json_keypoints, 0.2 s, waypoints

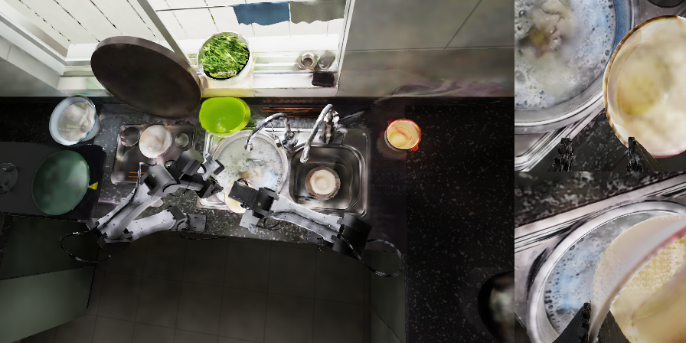R 90 -16 146, 8 29 -95, 24 92 31, 6. L 133 113 195, 2 -45 -89, -62 -71 34, 35. Camera -6 -211 1155, 20 19 -96, 9 -98 -17
{"right": {"points": [81.0, -51.8, 260.4, 87.4, -28.5, 142.1, 93.5, -4.3, 150.1]}, "left": {"points": [130.1, 167.7, 301.9, 115.8, 94.1, 204.3, 149.8, 132.9, 185.4]}}

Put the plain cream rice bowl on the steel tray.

{"right": {"points": [78.8, -47.7, 261.4, 86.0, -19.2, 144.6, 90.2, -0.7, 151.1]}, "left": {"points": [127.7, 166.1, 305.0, 114.5, 91.0, 208.4, 149.2, 129.6, 189.4]}}
